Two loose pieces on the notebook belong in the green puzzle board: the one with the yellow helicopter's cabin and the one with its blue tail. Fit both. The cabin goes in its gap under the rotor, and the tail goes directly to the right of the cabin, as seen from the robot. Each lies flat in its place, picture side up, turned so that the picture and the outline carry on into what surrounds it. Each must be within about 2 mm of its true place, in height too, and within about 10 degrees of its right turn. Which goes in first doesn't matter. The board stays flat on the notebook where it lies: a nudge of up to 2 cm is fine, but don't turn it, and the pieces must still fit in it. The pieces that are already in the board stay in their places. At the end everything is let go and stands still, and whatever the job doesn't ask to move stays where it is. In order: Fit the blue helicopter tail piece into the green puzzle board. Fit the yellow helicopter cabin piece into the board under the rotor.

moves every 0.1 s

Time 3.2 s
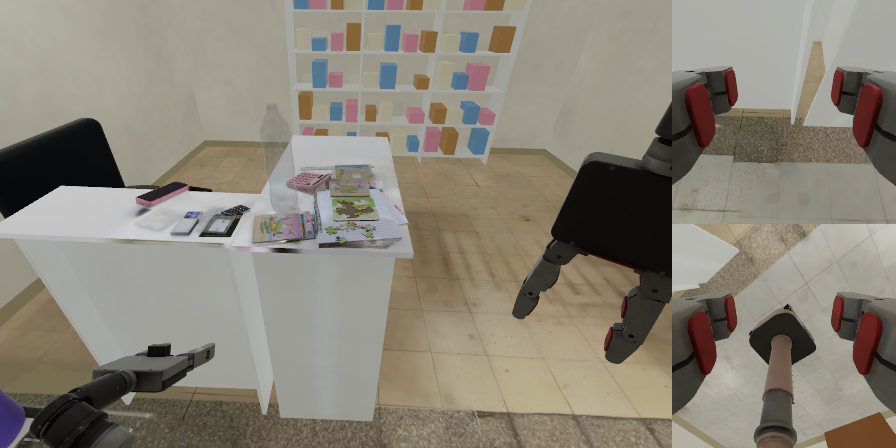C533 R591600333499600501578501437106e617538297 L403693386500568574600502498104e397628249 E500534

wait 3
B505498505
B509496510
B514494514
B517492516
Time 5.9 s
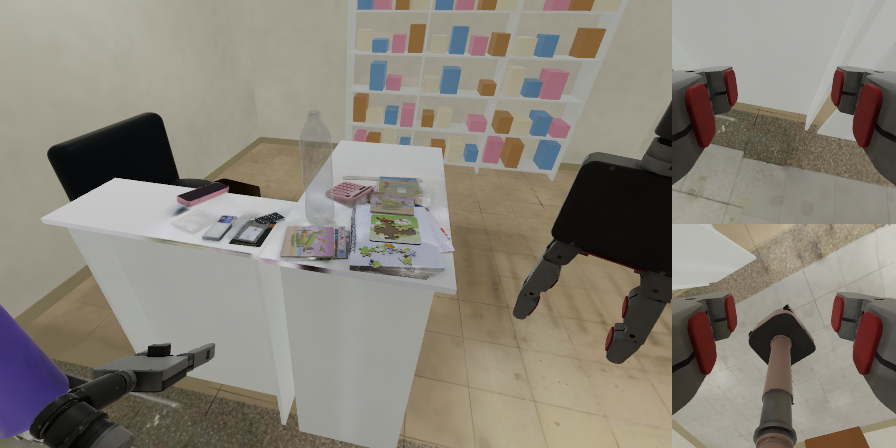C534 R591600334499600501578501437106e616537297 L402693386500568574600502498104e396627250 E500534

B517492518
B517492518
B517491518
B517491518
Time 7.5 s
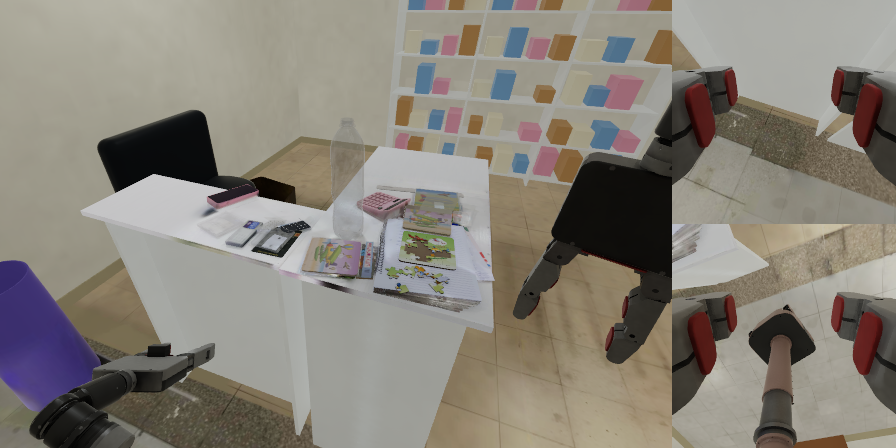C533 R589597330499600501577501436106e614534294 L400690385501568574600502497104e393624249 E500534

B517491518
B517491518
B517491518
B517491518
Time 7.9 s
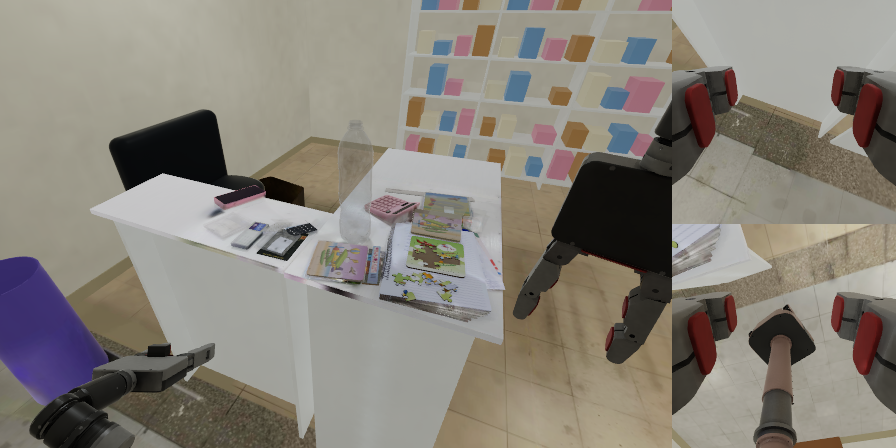C534 R586595330499600501577501436106e611532293 L398688387502568574600502496104e390623250 E500534

B517492518
B517492518
B517492518
B517491518
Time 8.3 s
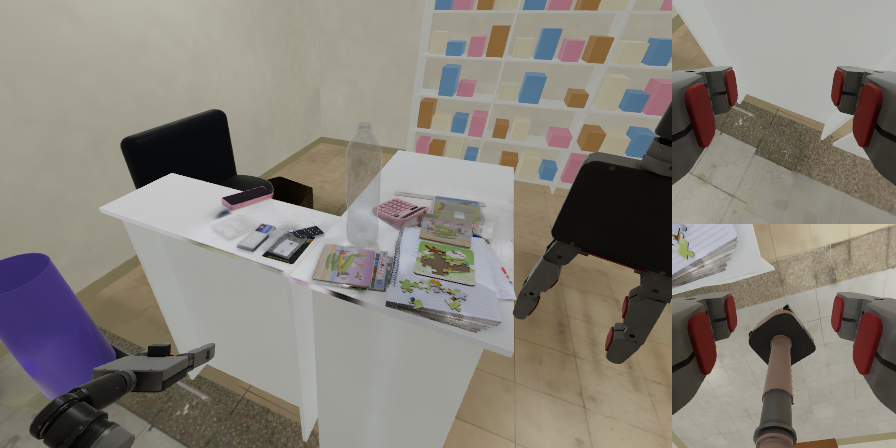C533 R589599332499600501577501436106e614536296 L401692387501568574600502497104e393626251 E500534

B517491518
B517491518
B517491518
B517491518
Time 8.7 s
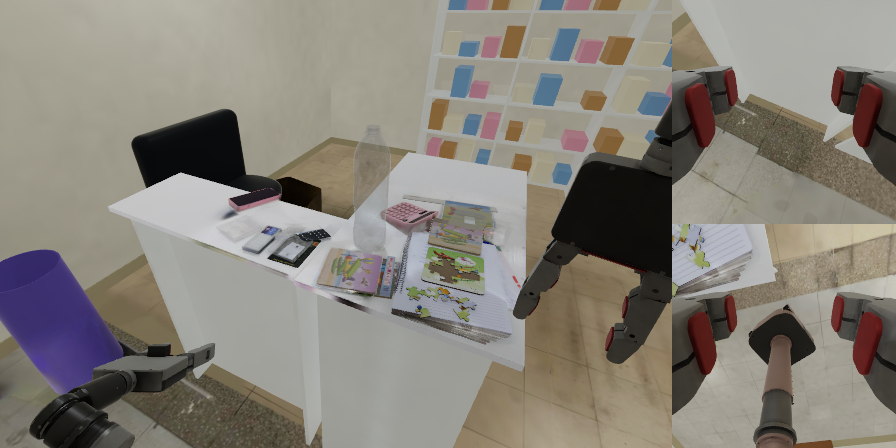C533 R590601333499600501577501436106e615537296 L401693388501568574600502496104e394628252 E500534

B517491519
B517491518
B517491518
B517491518
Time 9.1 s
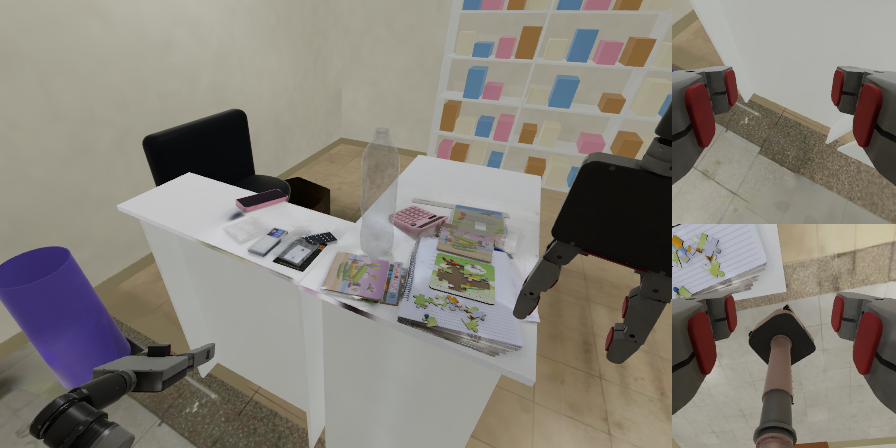C534 R587603331499600501577501437106e613540294 L399696385501568574600502497104e392631249 E500534

B517491518
B517492518
B517492518
B517492518
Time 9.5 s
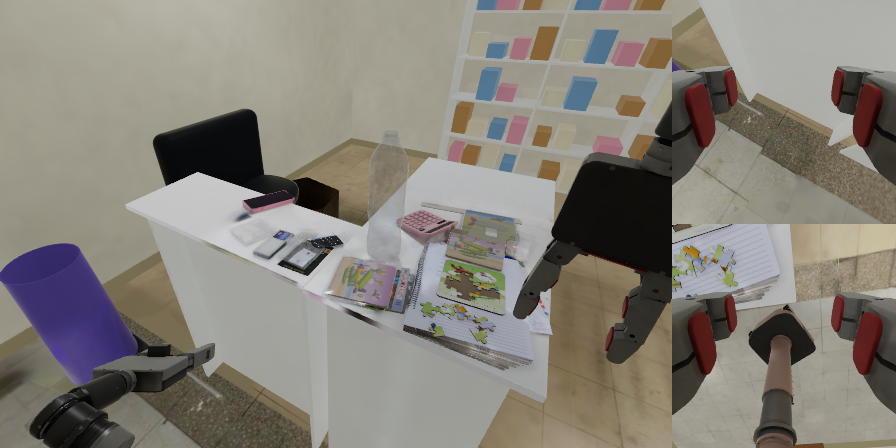C534 R588601331499600501577501437106e614538295 L400694386501568574600502497104e393629249 E500534

B517492518
B517492518
B517492518
B517493518
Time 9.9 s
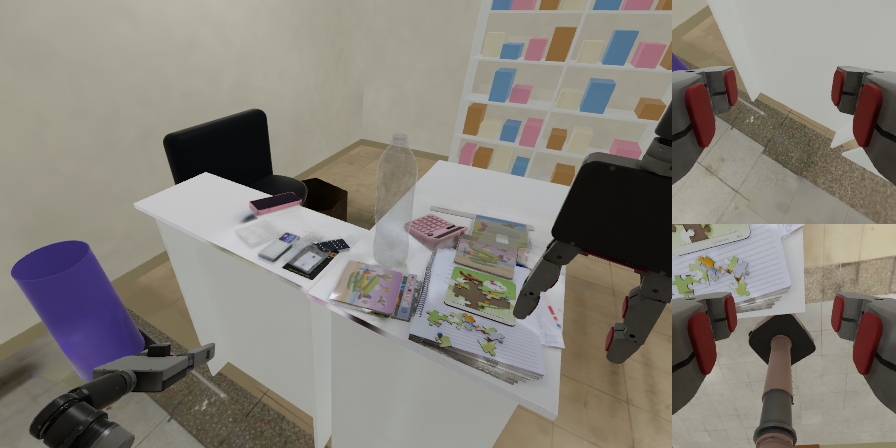C533 R590601330499600501577501436106e615538293 L402694386502568574600502496104e394628250 E500534

B517493518
B518493518
B518493518
B518493518
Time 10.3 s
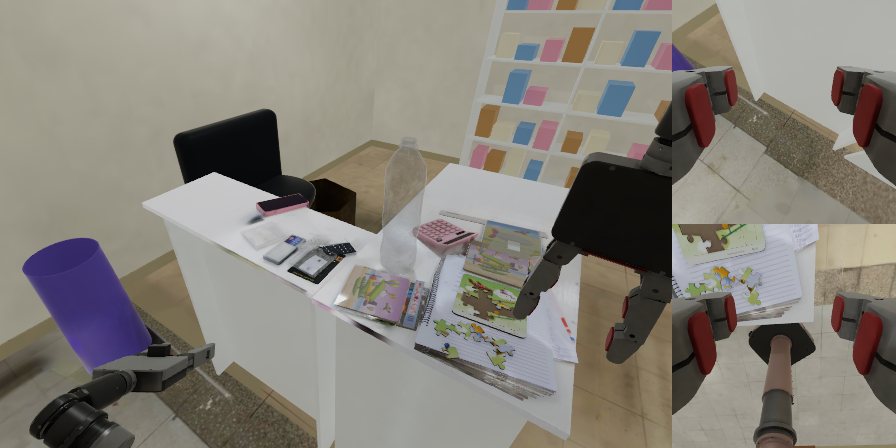C533 R589598336499600501578501438106e614535299 L399691387500568574600502498104e394626251 E500534

B518493518
B518494518
B518494518
B518494518
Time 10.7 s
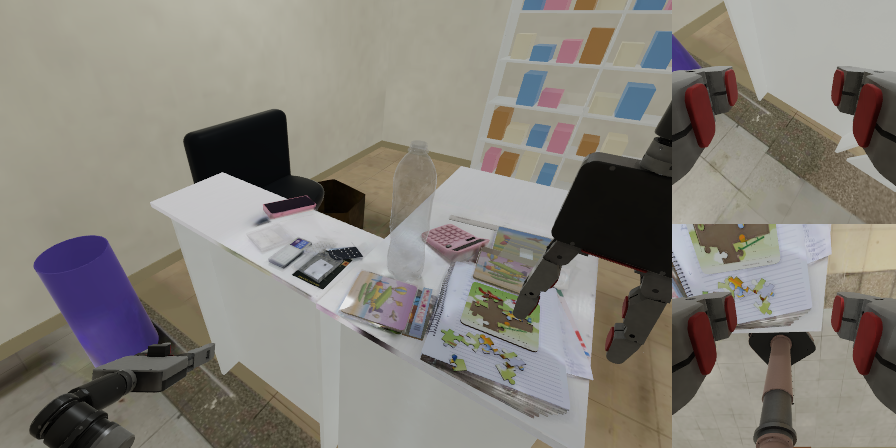C533 R590599331499600501577501436106e615536294 L401692386501568574600502496104e394626250 E500534

B518493519
B518493519
B518493518
B518493518
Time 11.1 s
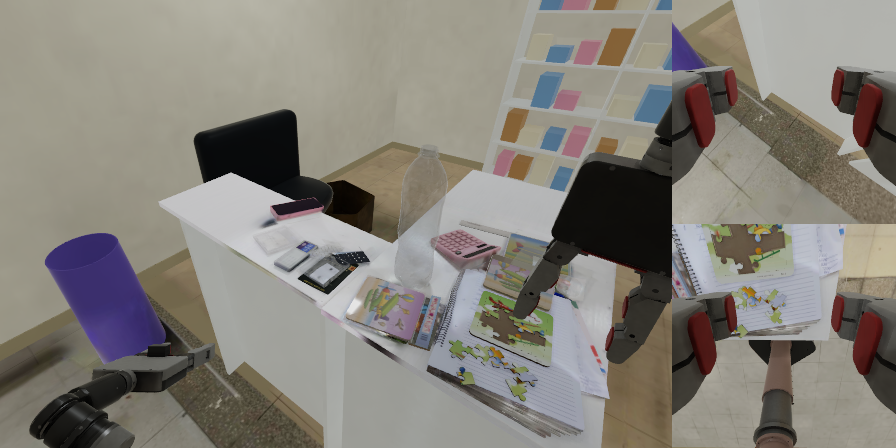C534 R592599336499600501578501437106e617535300 L402691388500568574600502498104e397626252 E500534

B518493518
B518493518
B518493518
B518493518
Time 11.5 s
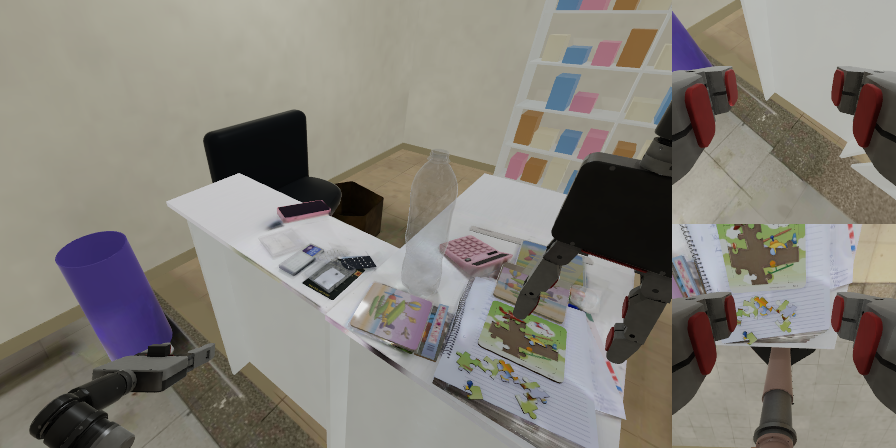C534 R589602330499600501577501436106e615539293 L401695385501568574600502497104e394629248 E500534

B518493518
B518493518
B513495513
B509497508
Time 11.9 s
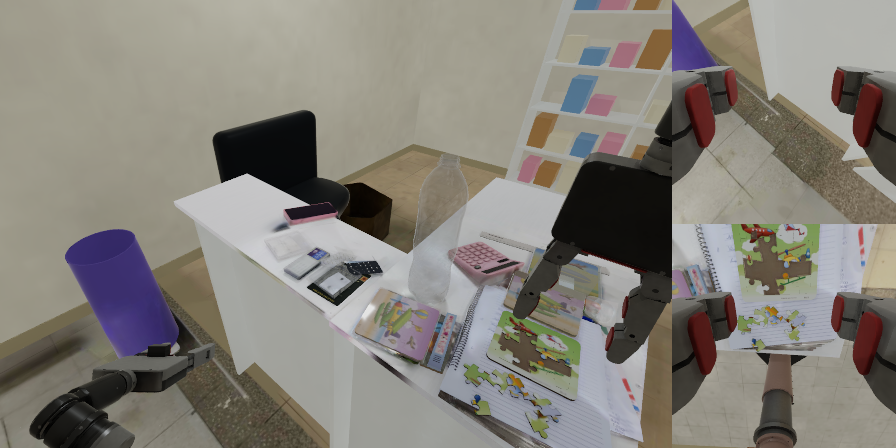C532 R590598334499600501578501437106e615535298 L401691387500568574600502498104e395625250 E500534

hold
hold
hold
hold
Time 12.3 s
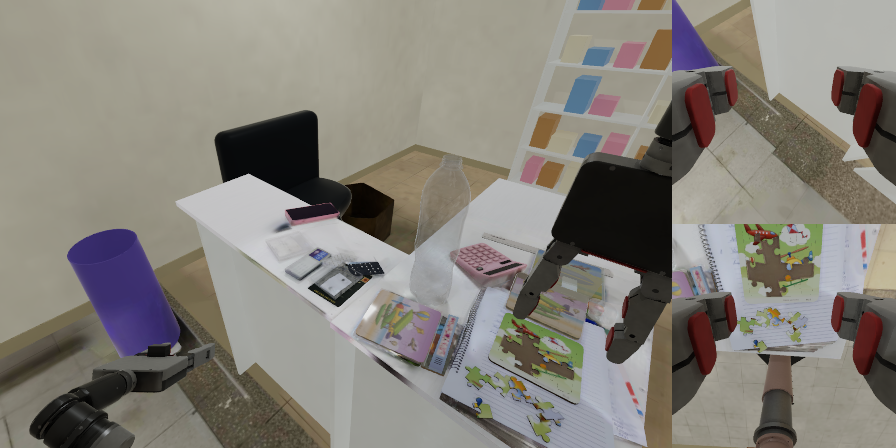C532 R590598334499600501578501437106e615535298 L401691387500568574600502498104e395625250 E497535

hold
E280557
E280557
E322523
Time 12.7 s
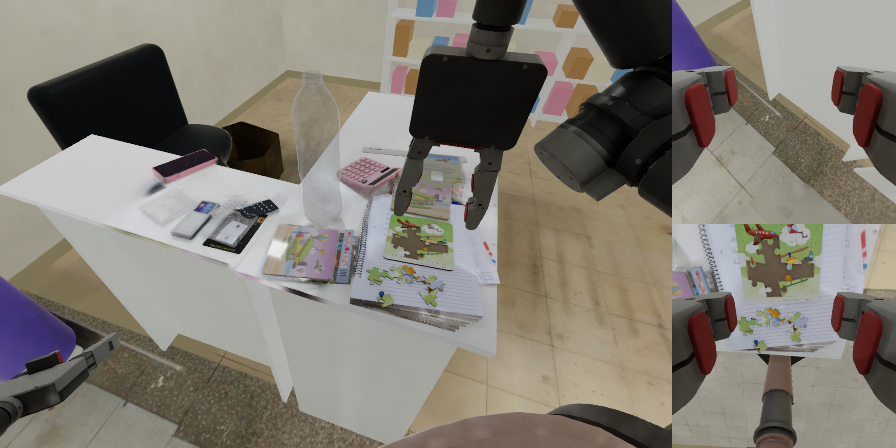C545 R546597353499600500595501470106e583534328 L350689333473568569594502534104e395624204 E475545

E392501
E463500
hold
hold
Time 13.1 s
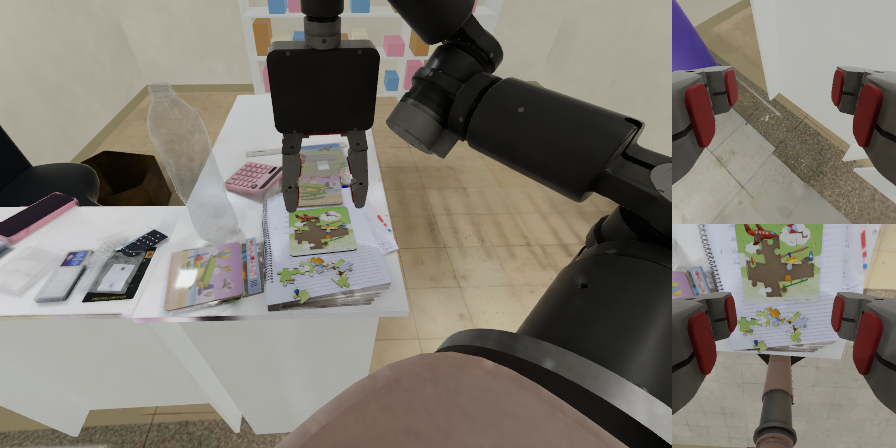C544 R496595365499600500600501508106e539532356 L322688273449568554574502567104e412622170 E456545

hold
B506501501
B511502501
B515502500
B518502500
B518502500
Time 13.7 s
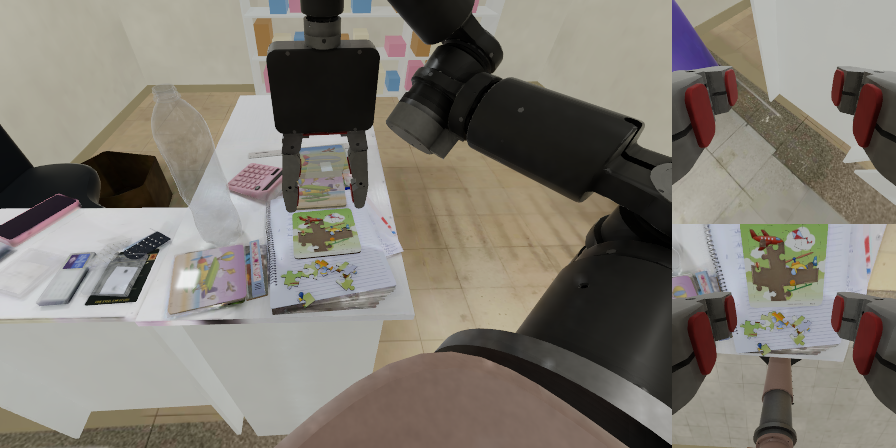C545 R496597363499600500600501508106e540534354 L323690272449568554574502567104e412624169 E456545

B518502500
B519502500
B519502500
B514502500
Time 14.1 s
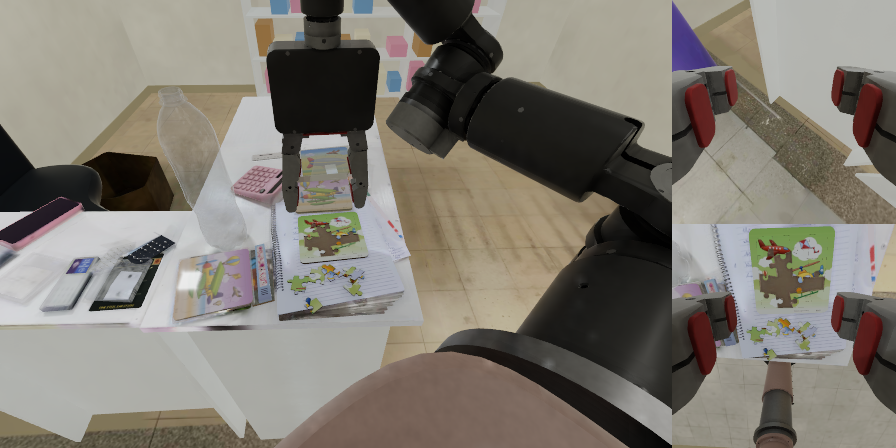C545 R494597365499600500600501508106e538534356 L321690273449568554574502567104e411624170 E456545

B509501500
hold
hold
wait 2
R500503495499499500460
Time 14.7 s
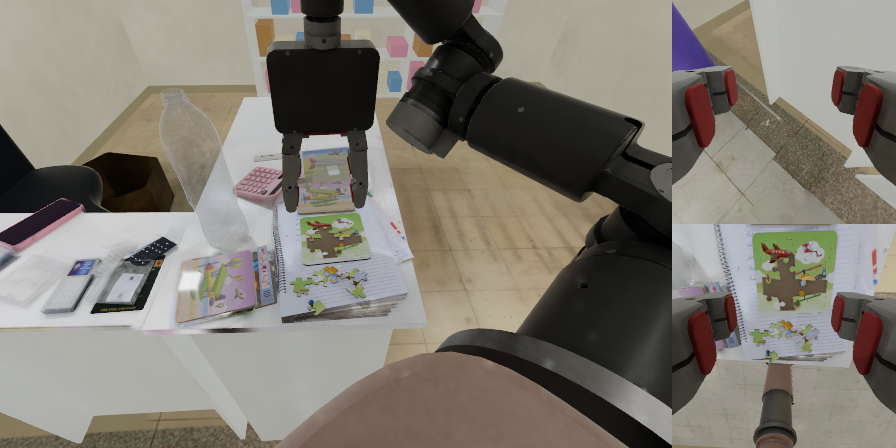C545 R495597364499600500600501508082e538534355 L321690273449568554574502567104e411624170 E456545

R500506490499499499460
R500507488500499499460
R499507488500498500460
R499507488499498500490
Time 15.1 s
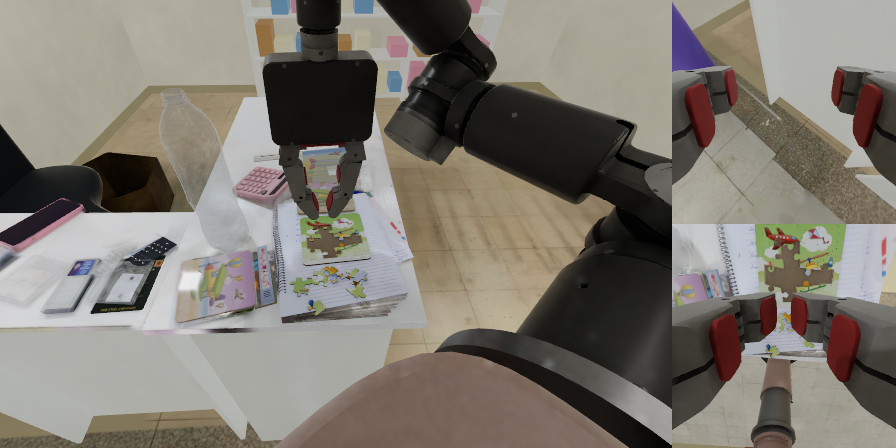C545 R494599359499600499599501510016e538537356 L321690272449568554574502567104e411624170 E456545

R500507488499499500489
R500507489500499500506
R499507489500498500500
R499507488
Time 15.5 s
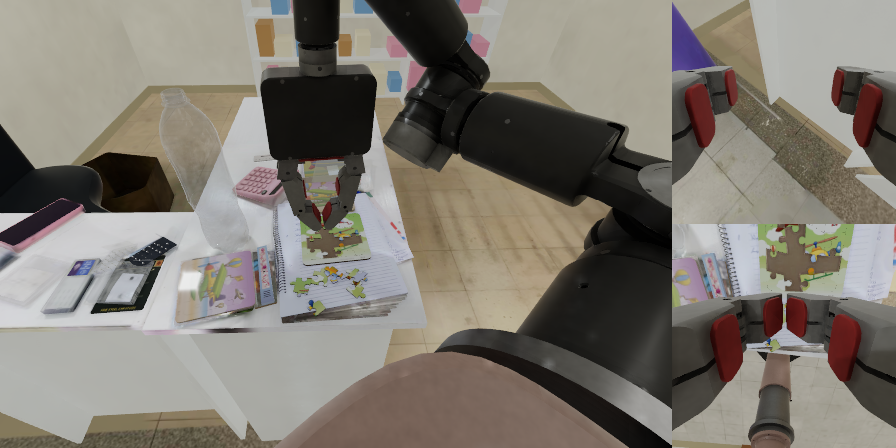C545 R494602354499600499599501512010e537540357 L321690272449568554574502567105e411624170 E456545

R500508488499498500500
R500508488
R500507488499498500500
R499507488
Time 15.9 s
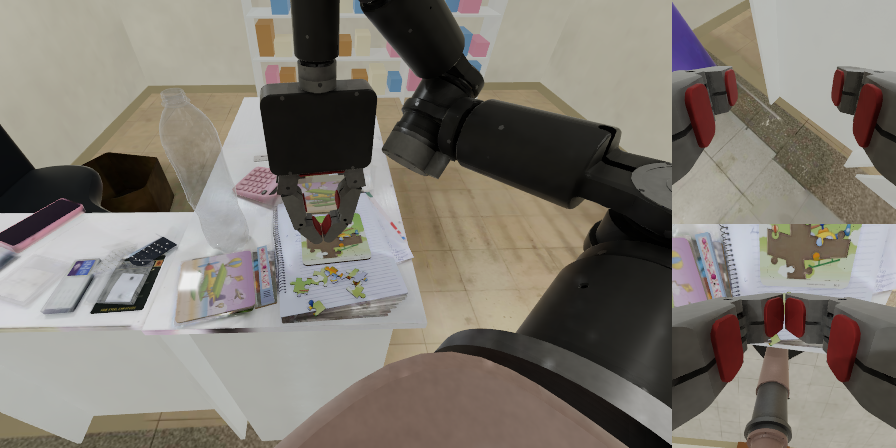C545 R494605349499600498599501515010e536543357 L321690272449568554574502567105e411624170 E456545

R499507489
R500507489499498500500
R500508489
R499508488500498499500
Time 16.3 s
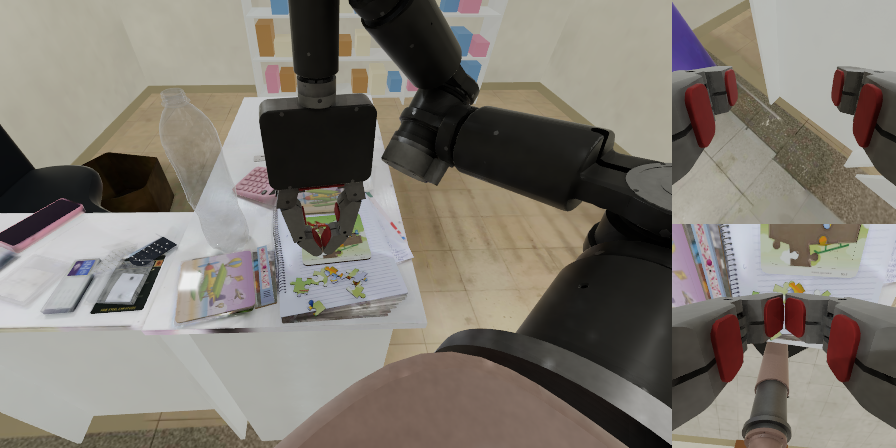C545 R494609345500600497599501516010e536546357 L321690272449568554574502567105e411624170 E456545

R499508488500497499500
R500508488
R500508488499498500500
R499507489
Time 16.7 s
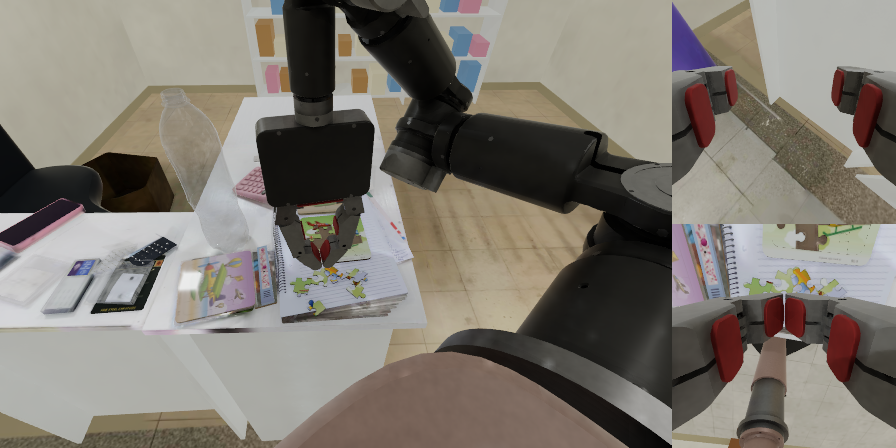C545 R493612340500600496598500519010e535549357 L321690272449568554574502567105e411624170 E456545

R499507490499498500500
R500508489499497500500
R500509489499497500500
R500509489
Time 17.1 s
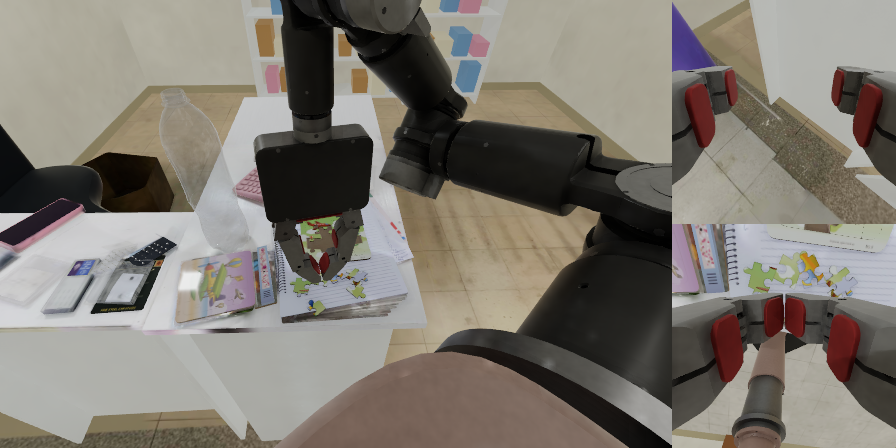C545 R493615335500600495597501523010e534551357 L321690272449568554574502567105e411624170 E456545

R500508489499498499500
R500507490499497499500
R499507491
R499505493499499500500
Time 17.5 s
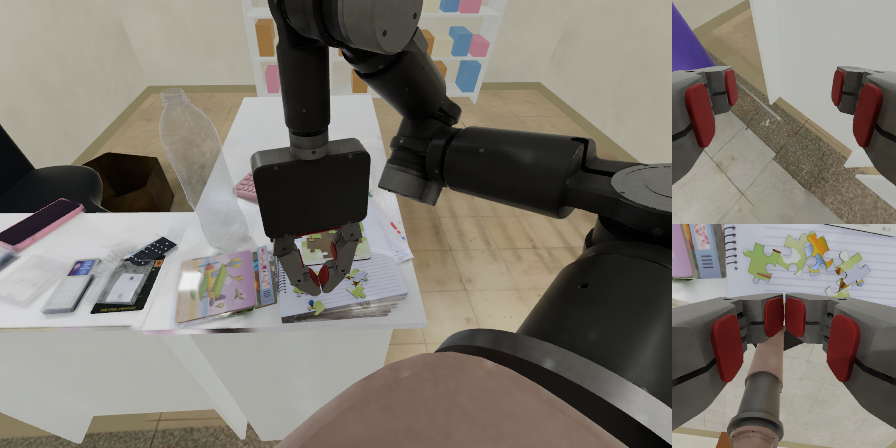C545 R493618332501600494597500525010e532554356 L321690272449568554574502567105e411624170 E456545

R500505495499498500500
R500506495499497500500
R500507495499497499500
R500506496
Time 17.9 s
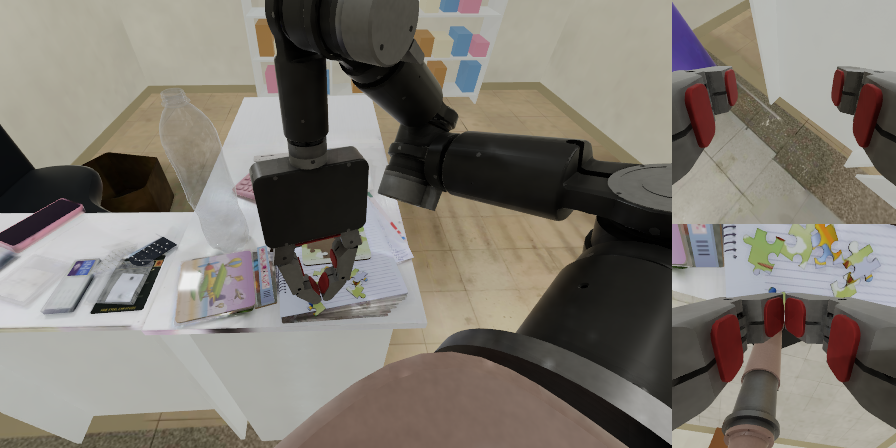C545 R493621329503600492596500529010e532556356 L321690272449568554574502567105e411624170 E456545

R500505497499498500500
R500504497
R500504497500498500500
R500504497
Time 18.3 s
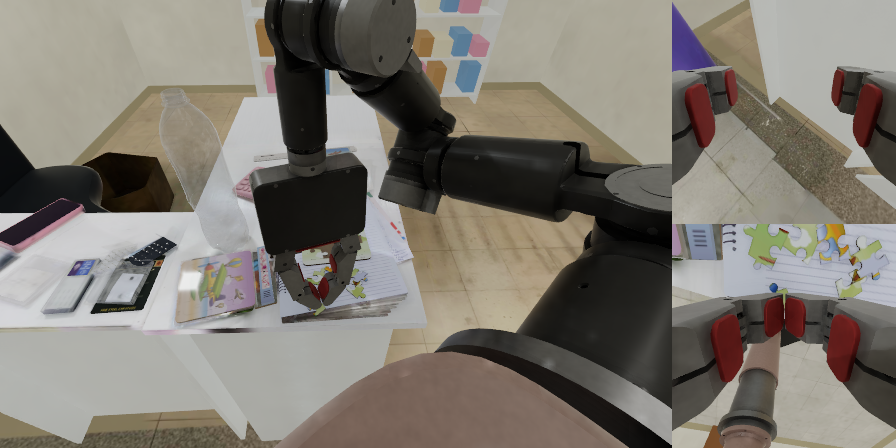C545 R493623328503600492595500531010e532557356 L321690272449568554574502567105e411624170 E456545

R500503498499498500500
R500503498
R499503498
R500502498500499499500
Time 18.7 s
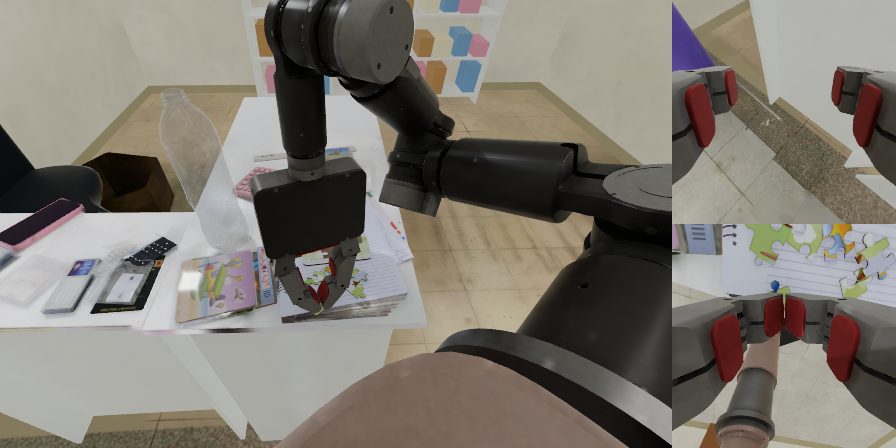C545 R493624327503600491594500533010e531559356 L321690272449568554574502567105e411624170 E456545

R500502498
R499502498
R500502499499499500500
R500502499
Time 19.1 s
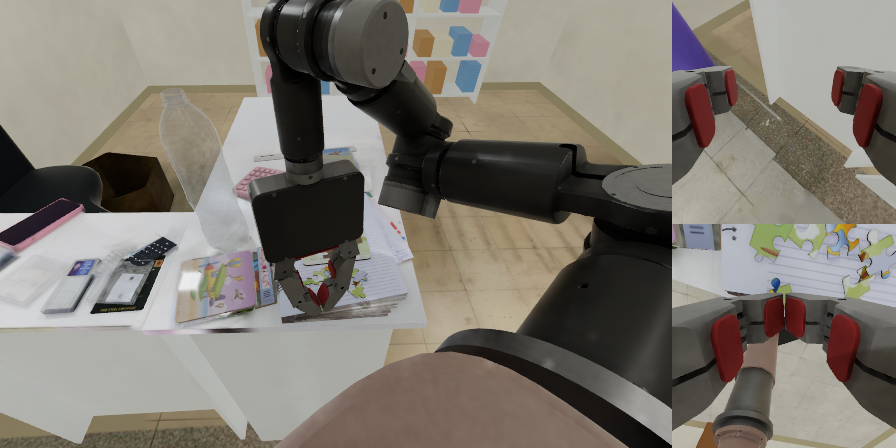C545 R493625326504599491594500534010e531559355 L321690272449568554574502567105e411624170 E456545

R500502499
R500501499500499500500
R500501498
R500502498
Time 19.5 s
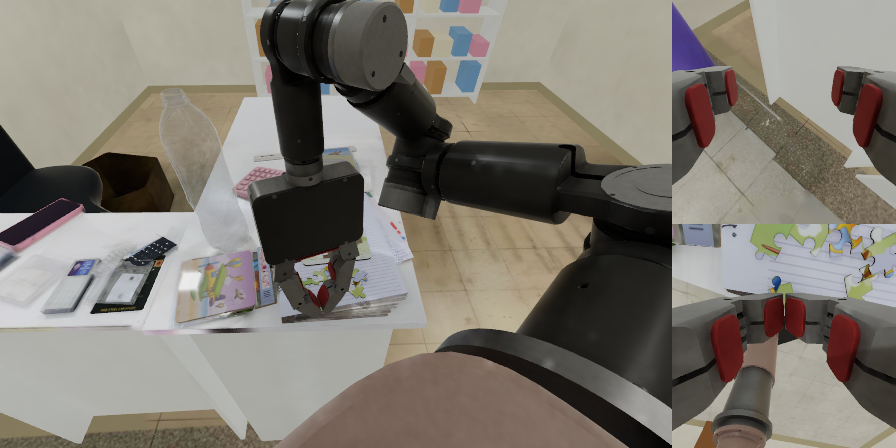C545 R493625326504599490594500535010e531560355 L321690272449568554574502567105e411624170 E456545

R500502499500499500500
R500502499
hold
hold
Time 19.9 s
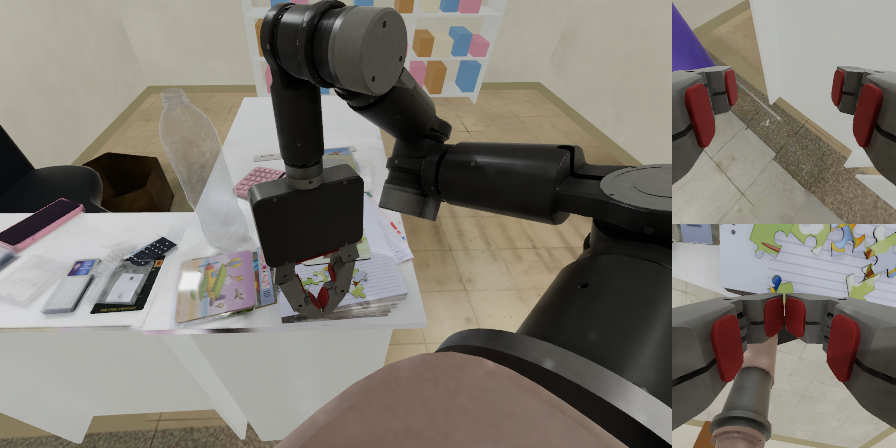C545 R493626325504599490593500536010e531560355 L321690272449568554574502567105e411624170 E456545

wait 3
R499501500
R499502500
R499502500
R499502500
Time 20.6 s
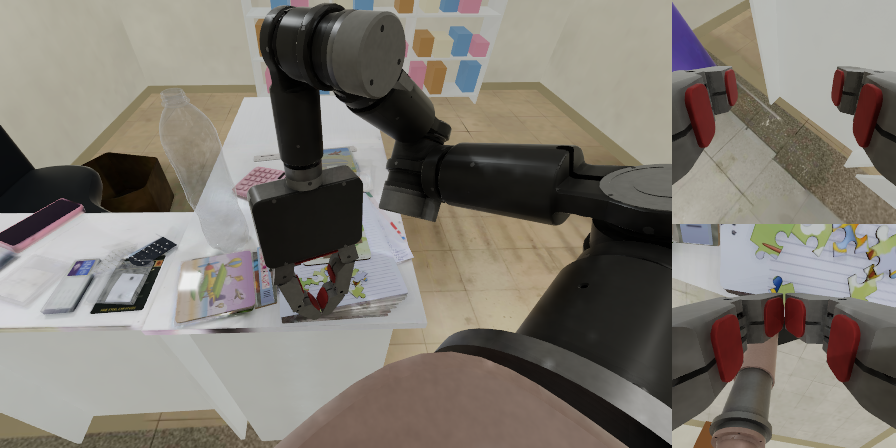C545 R493627325504599490593500535010e531561355 L321690272449568554574502567105e411624170 E456545

R499502500
R499503500
R499503500
R499502500
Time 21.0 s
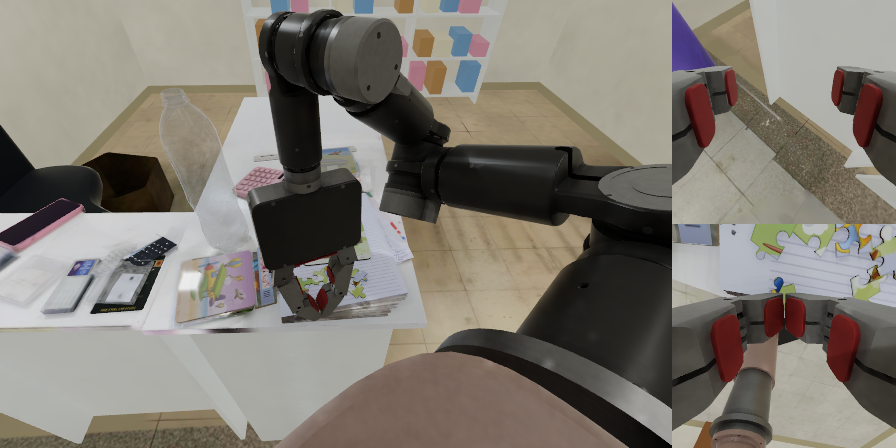C545 R492628325504599490594500535010e531561355 L321690272449568554574502567105e411624170 E456545

R499502500
R500502501
R500502500
R500502500e497507497
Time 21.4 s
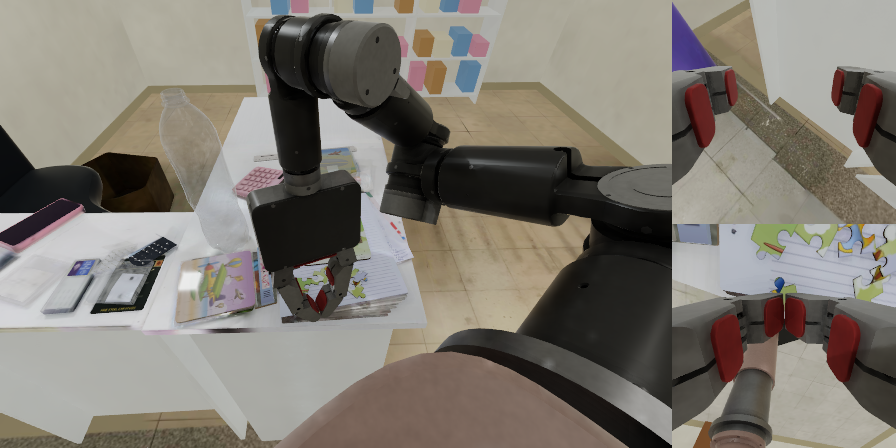C545 R492629325504599490593500536010e531562355 L321690272449568554574502567105e411624170 E456545

R500502500e497507497
R500500500
R500500500
R500500500
R500498500
R500498500
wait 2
R500501500
R499501499500508500500
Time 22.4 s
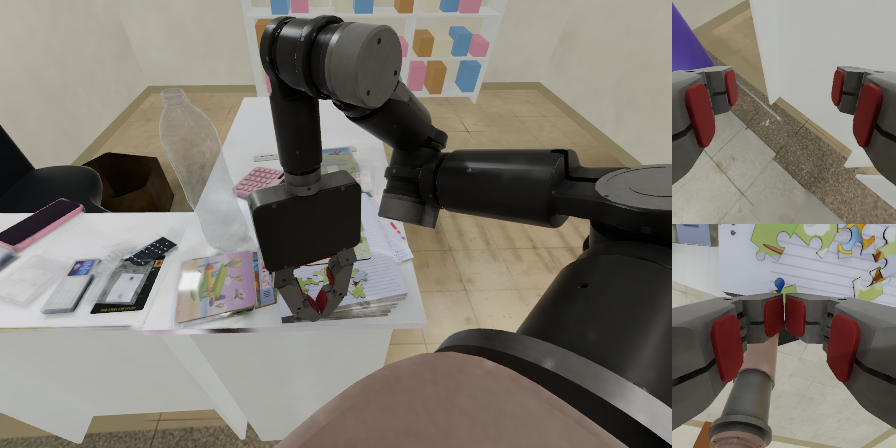C545 R492629325503599490594500533010e530564355 L321690272449568554574502567105e411624170 E456545

R498500499500515500500
R499501500500509500500
R499502500500510500500
R498503499500516500500
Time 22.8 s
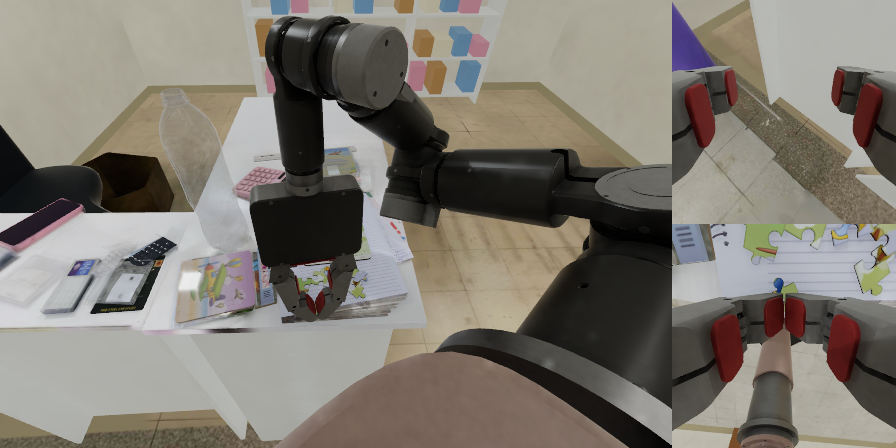C545 R491629325501599490599500515010e531564355 L321690272449568554574502567105e411624170 E456545

R499503499500509500500
R499502500500509500500
R498499500500515500500
R499497500500510500500
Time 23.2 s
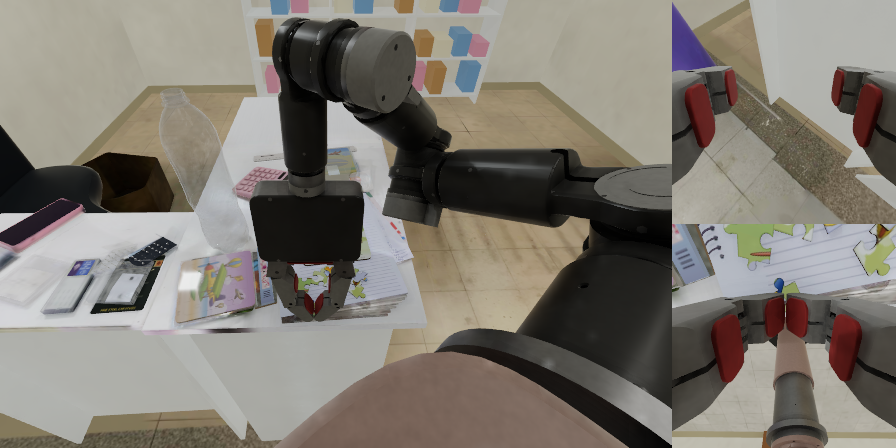C545 R490629325499599489600501499009e532564356 L321690272449568554574502567105e411624170 E456545

R499499500500510500500
R498500500500516500500
R499500500500510500500
Re497503498
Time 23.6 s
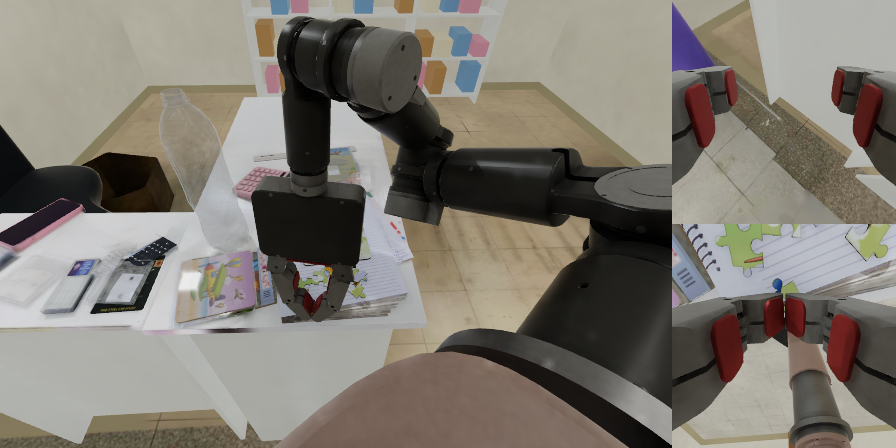C545 R490629325498599490598500483009e533564356 L321690272449568554574502567105e411624170 E456545

R500501500e497503497
hold
hold
hold
R500499500
R500498500
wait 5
R500500500500506500500
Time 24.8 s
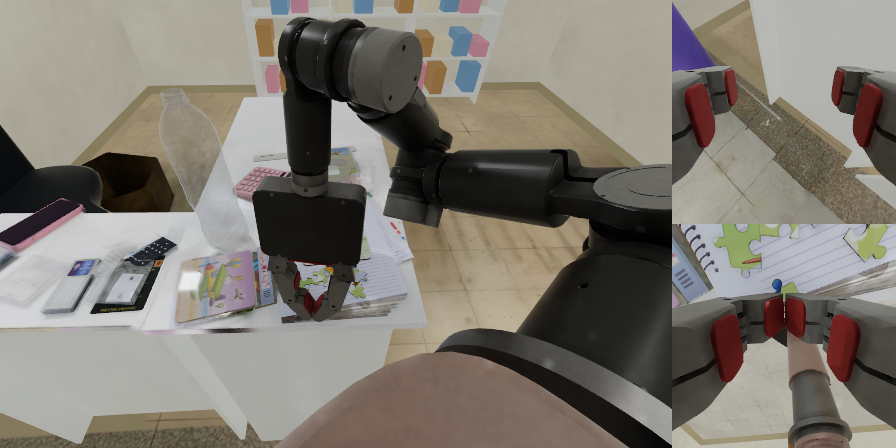C545 R490629325498599489598500483010e533565356 L321690272449568554574502567105e411624170 E456545

R499500500500513500500
R499500501500514500500
R499501501500514500500
R500501501500508500500
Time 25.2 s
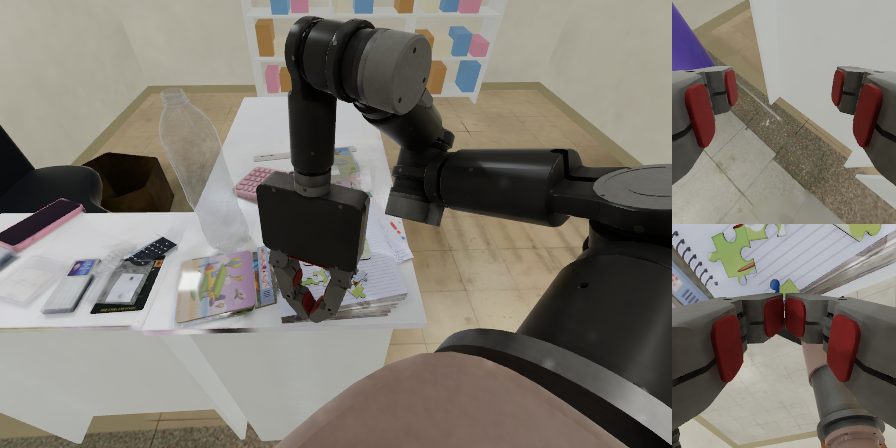C545 R490628325496599490593500462010e533565357 L321690272449568554574502567105e411624170 E456545

R500502500
R499503499
hold
R500500500
